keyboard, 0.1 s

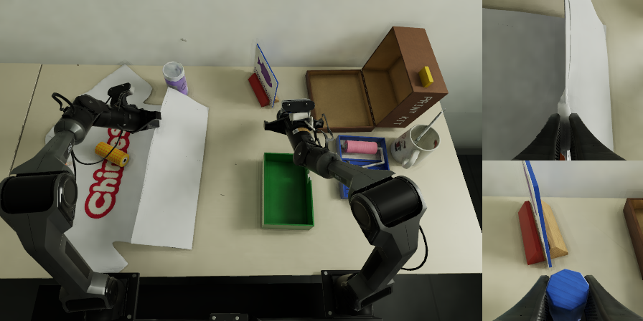R 160 772 484, -10 50 86, 100 4 9, 28. L -229 775 442, 48 81 34, 87 -49 -8, 9. Camera 874, 3 92 39, 100 -3 0

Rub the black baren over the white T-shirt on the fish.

R> a15 s3 q2 x16 L> a4 f11 w1 x9
